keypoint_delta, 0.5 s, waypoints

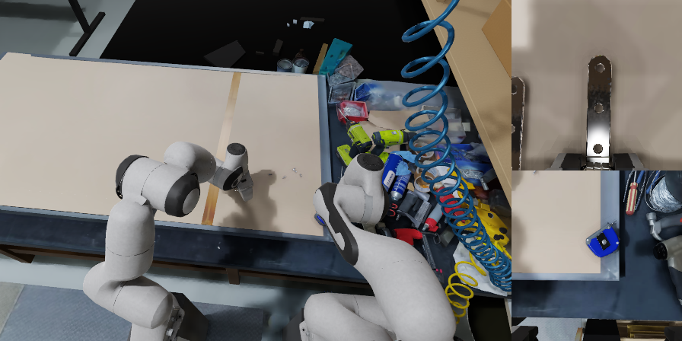R 302 890 431, -2 100 0, 100 2 -9, 78. L -54 1142 661, 0 100 0, 45 -1 -89, 20. Camera 1154, 2 83 55, 100 -2 0

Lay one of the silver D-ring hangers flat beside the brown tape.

L497497497497500506501499498
